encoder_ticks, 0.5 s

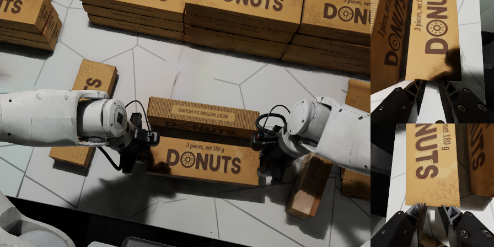R joints -156 56 115 -101 65 11 42, 307 -157 55, -29 27 -92, 96 8 -28, 20. L joints 163 34 -127 -121 -57 31 -20, 277 133 56, -3 -35 -94, -99 -11 8, 21. Camera 106 -7 1073, 26 6 -96, 23 -97 0
277,2687,3355,903,2786,2176,2521,20,3899,2431,599,675,1398,2398,1820,21

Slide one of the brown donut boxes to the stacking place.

253,2690,3363,909,2792,2170,2509,20,3915,2450,606,686,1406,2366,1832,20
